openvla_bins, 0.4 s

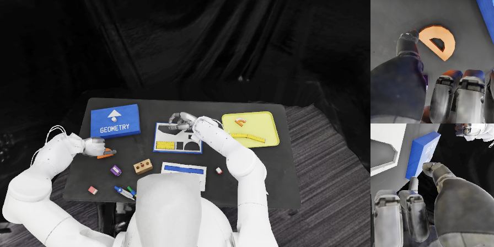R -81 9 1168, -86 38 35, 0 68 -73, 21, tips -43 -81 197, -41 -108 196, -22 -77 99, -3 -78 93, 16 -85 82. L -437 142 1155, -9 10 99, 97 -23 11, 94, tips -63 42 199, -66 151 196, -28 75 100, -8 77 94, 9 86 86. Camera 1154, 0 -43 -90

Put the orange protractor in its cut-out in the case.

128 128 128 128 128 128 61 128 128 128 128 128 128 128 128 128 128 128 128 128 128 128 125 133 135 128 128 128 255 128 128 128 128 128 128 128 128 128 128 128 128 128 128 128
